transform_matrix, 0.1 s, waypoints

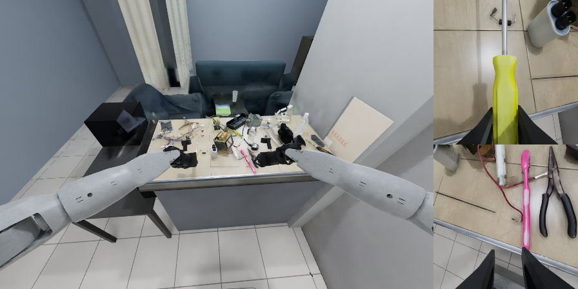R 637 -176 104, 45 42 -79, 31 -90 -30, 27. L 658 154 88, 48 -31 -82, -11 -95 30, 22. Base. Head -3 45. Camera 162 56 704, 71 -3 -70, -4 -100 0
right matrix: 0.839 0.307 0.448 0.637 0.109 -0.903 0.415 -0.176 0.532 -0.300 -0.792 0.104; gripper: 0.027
left matrix: 0.868 -0.114 0.483 0.658 0.050 -0.948 -0.315 0.154 0.494 0.297 -0.817 0.088; gripper: 0.022
base: 0.000 0.000 0.000
head: -0.046 0.777

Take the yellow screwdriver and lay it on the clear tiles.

right matrix: 0.845 0.297 0.445 0.639 0.134 -0.923 0.362 -0.178 0.518 -0.246 -0.819 0.094; gripper: 0.028
left matrix: 0.876 -0.098 0.472 0.658 0.028 -0.967 -0.252 0.156 0.481 0.235 -0.845 0.078; gripper: 0.000
head: -0.045 0.767
